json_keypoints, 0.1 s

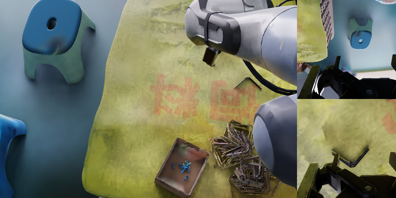R 660 -154 38, 0 1 -100, -86 50 1, 88. L 349 361 394, 48 -1 -88, 1 100 -1, 88. Camera 70 3 950, 43 3 -90, 7 -100 0
{"right": {"points": [659.8, -155.9, 157.8, 706.1, -181.4, 37.3, 613.1, -127.2, 38.2]}, "left": {"points": [290.9, 362.0, 499.5, 349.0, 414.7, 393.9, 348.4, 306.7, 394.8]}}

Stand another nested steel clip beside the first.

{"right": {"points": [684.3, -153.2, 137.5, 733.2, -174.7, 17.3, 633.5, -133.3, 17.8]}}
